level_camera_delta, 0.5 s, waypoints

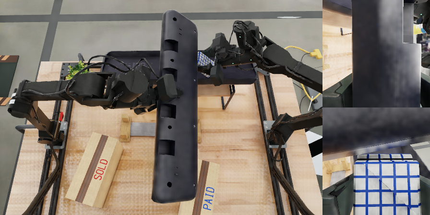R 128 729 501, -88 46 16, 20 5 98, 54. L 33 643 323, 82 50 28, 54 -84 -9, 54. Camera 1015, 0 91 41, 100 0 0

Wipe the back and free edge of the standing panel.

R500497541502499499486 L500500500500500500486
